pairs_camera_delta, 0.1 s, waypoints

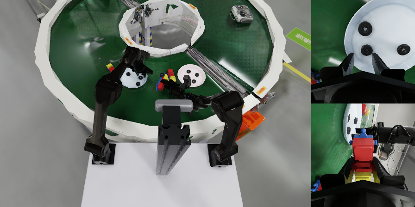R 42 -119 1001, -70 -51 49, -27 -45 -85, 31. L -88 -178 1108, 7 31 95, -94 -31 17, 37. Camera 936, 1 -47 -88

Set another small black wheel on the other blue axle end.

R: position x=+0 y=+1 z=+1 rotation rx=+0.2 ry=+0.1 rz=-0.1 grip=-16 | L: position x=-7 y=-2 z=-2 rotation rx=+1.0 ry=-0.9 rz=+0.1 grip=-1
